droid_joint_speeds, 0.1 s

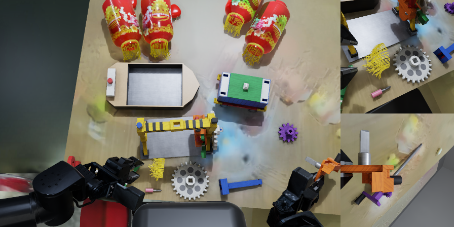R joints 44 -31 9 -114 -32 10 -68, 209 -439 77, 49 -75 -44, -59 -66 46, 10. L joints -29 72 -85 -139 -18 31 -26, 239 123 129, 22 -50 -84, -83 35 -43, 34. Camera 155 20 1162, 24 0 -97, 0 -100 0

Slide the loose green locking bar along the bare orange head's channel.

[0.00, 0.00, 0.00, 0.00, 0.00, 0.00, 0.00, 1.00, 0.19, 0.20, 0.15, 0.00, 0.72, -0.02, 0.48, 0.68]
